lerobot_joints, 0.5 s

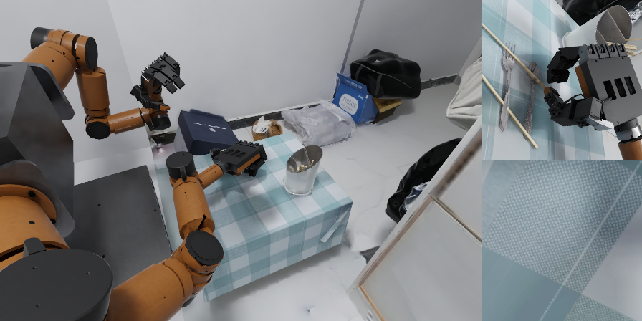R joints 152 -101 17 54 144 62 76, 546 -18 24, 13 -6 -99, -97 21 -14, 25, tips -95 -80 143, -88 -104 145, -63 -119 143, -37 -90 43, -19 -109 35. L joints -81 -101 -108 108 -142 -78 -60, 340 167 305, 29 -82 -50, 59 -26 77, 84, tips -95 67 155, -127 154 153, -103 174 151, -37 90 43, -19 109 35. Camera 223 -673 794, 30 65 -70, 91 -42 0
{"right_j1.pos": 151.9, "right_j2.pos": -100.5, "right_j3.pos": 16.9, "right_j4.pos": 54.1, "right_j5.pos": 144.2, "right_j6.pos": 61.8, "right_j7.pos": 76.4, "right_grip.pos": 17, "right_thumb_x.pos": -95.2, "right_thumb_y.pos": -80.3, "right_thumb_z.pos": 142.5, "right_index_x.pos": -87.9, "right_index_y.pos": -103.5, "right_index_z.pos": 145.3, "right_middle_x.pos": -63.2, "right_middle_y.pos": -119.1, "right_middle_z.pos": 143.3, "right_ring_x.pos": -37.0, "right_ring_y.pos": -90.1, "right_ring_z.pos": 42.7, "right_little_x.pos": -18.8, "right_little_y.pos": -108.9, "right_little_z.pos": 34.8, "left_j1.pos": -81.1, "left_j2.pos": -100.6, "left_j3.pos": -108.2, "left_j4.pos": 107.9, "left_j5.pos": -141.9, "left_j6.pos": -77.7, "left_j7.pos": -59.9, "left_grip.pos": 56, "left_thumb_x.pos": -95.5, "left_thumb_y.pos": 67.0, "left_thumb_z.pos": 154.9, "left_index_x.pos": -126.9, "left_index_y.pos": 153.9, "left_index_z.pos": 152.5, "left_middle_x.pos": -103.0, "left_middle_y.pos": 174.3, "left_middle_z.pos": 150.7, "left_ring_x.pos": -36.6, "left_ring_y.pos": 90.4, "left_ring_z.pos": 42.9, "left_little_x.pos": -18.8, "left_little_y.pos": 109.4, "left_little_z.pos": 34.7}

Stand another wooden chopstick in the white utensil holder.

{"right_j1.pos": 152.1, "right_j2.pos": -104.4, "right_j3.pos": 15.8, "right_j4.pos": 45.8, "right_j5.pos": 142.1, "right_j6.pos": 58.9, "right_j7.pos": 80.8, "right_grip.pos": 16, "right_thumb_x.pos": -95.3, "right_thumb_y.pos": -80.3, "right_thumb_z.pos": 142.5, "right_index_x.pos": -88.3, "right_index_y.pos": -102.6, "right_index_z.pos": 141.8, "right_middle_x.pos": -63.2, "right_middle_y.pos": -119.1, "right_middle_z.pos": 143.3, "right_ring_x.pos": -37.1, "right_ring_y.pos": -90.2, "right_ring_z.pos": 42.3, "right_little_x.pos": -19.1, "right_little_y.pos": -109.2, "right_little_z.pos": 34.7, "left_j1.pos": -81.1, "left_j2.pos": -100.6, "left_j3.pos": -108.2, "left_j4.pos": 107.9, "left_j5.pos": -141.9, "left_j6.pos": -77.7, "left_j7.pos": -59.9, "left_grip.pos": 56, "left_thumb_x.pos": -94.7, "left_thumb_y.pos": 67.8, "left_thumb_z.pos": 154.2, "left_index_x.pos": -127.2, "left_index_y.pos": 154.2, "left_index_z.pos": 152.4, "left_middle_x.pos": -103.6, "left_middle_y.pos": 175.0, "left_middle_z.pos": 150.5, "left_ring_x.pos": -36.6, "left_ring_y.pos": 90.4, "left_ring_z.pos": 43.0, "left_little_x.pos": -18.8, "left_little_y.pos": 109.4, "left_little_z.pos": 34.8}
